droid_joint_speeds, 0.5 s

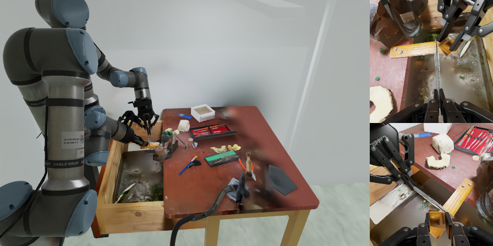R joints -7 -122 -137 26 62 32, 324 179 26, 53 47 -71, 66 -75 0, 27. L joints -48 -91 -147 -51 63 139, 349 276 14, 10 -53 -84, -99 0 -13, 5. Camera 386 -820 742, 11 84 -53, 99 -12 1

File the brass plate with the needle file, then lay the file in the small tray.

[0.00, 0.00, 0.00, 0.00, 0.00, 0.00, 1.00, 0.00, 0.03, -0.04, 0.01, 0.00, 0.00, 1.00]
